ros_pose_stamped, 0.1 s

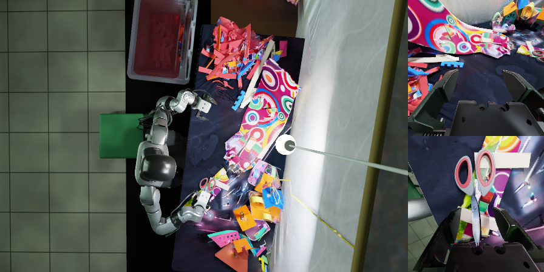R 241 -163 47, 7 34 -94, 96 -27 -3, 57. L 217 289 173, 76 -28 -59, -33 -94 3, 82. Camera 258 211 2006, -3 -2 -100, 99 16 -3
right_pose: {position: {x: 0.2412, y: -0.1633, z: 0.0475}, orientation: {x: -0.787, y: -0.591, z: -0.132, w: 0.117}}
right_gripper: {position: 0.0566}
left_pose: {position: {x: 0.2168, y: 0.2889, z: 0.1730}, orientation: {x: 0.880, y: -0.143, z: 0.444, w: 0.087}}
left_gripper: {position: 0.0818}

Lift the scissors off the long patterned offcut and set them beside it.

right_pose: {position: {x: 0.2445, y: -0.1634, z: 0.0483}, orientation: {x: -0.785, y: -0.595, z: -0.136, w: 0.109}}
right_gripper: {position: 0.0555}
